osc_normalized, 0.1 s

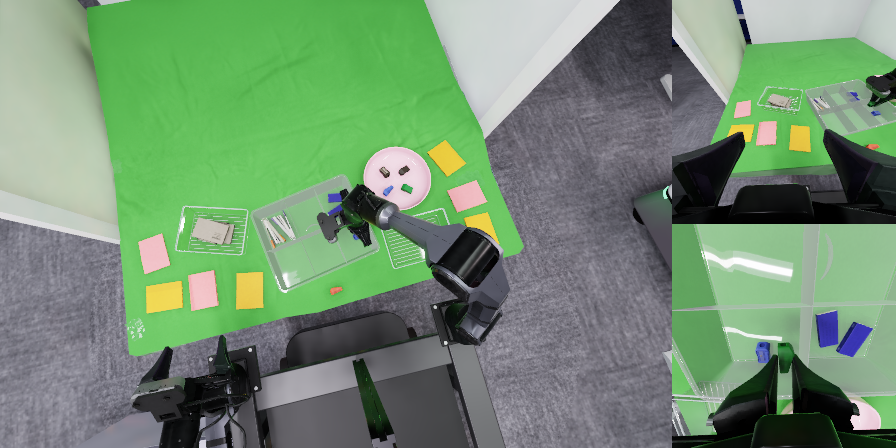R 316 -100 45, 0 -1 -100, 99 16 0, 16. L 108 298 252, 86 -3 -51, -5 -100 -3, 100. Camera 142 -2 884, 22 -6 -97, -24 -97 0

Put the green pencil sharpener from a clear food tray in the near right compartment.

[0.000, 0.000, 0.000, -0.009, 0.004, -0.002, 0.42, 0.000, 0.000, 0.000, 0.000, 0.000, 0.000, -1.00]
